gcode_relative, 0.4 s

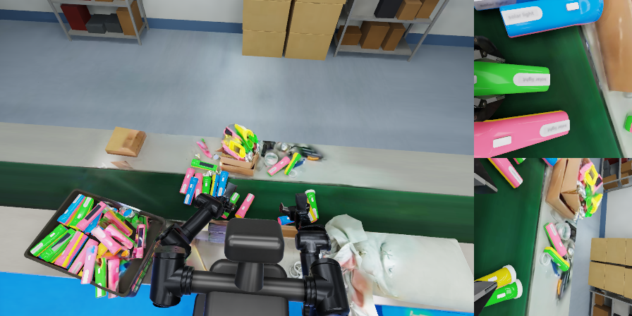R 464 -224 171, 81 12 -58, 16 -99 2, 107. L 504 98 1, 45 -21 -87, -42 -91 1, 44. Camera -122 34 1388, 57 3 -82, 8 -100 2

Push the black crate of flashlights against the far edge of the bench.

T2 G91 G1 X-0.2 Y0.0 Z20.6 A0.0 B0.0 C0.1 S65.7
